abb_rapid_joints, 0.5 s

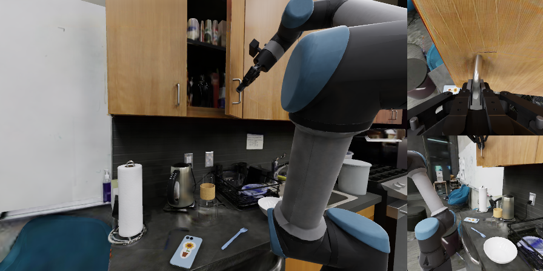R joints -245 -117 76 -49 -48 -90, 358 -58 613, 60 28 -75, 43 -90 0, 9. Camera 37 555 455, 64 -76 -6, -76 -64 1
MoveAbsJ [-245.0,-116.8,75.8,-49.0,-48.2,-90.4], vmax, fine, tool0;
g_MoveTo 9.3;

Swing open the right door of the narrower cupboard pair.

MoveAbsJ [-259.8,-110.3,65.3,-21.9,-54.1,-126.0], vmax, fine, tool0;
g_MoveTo 0.0;
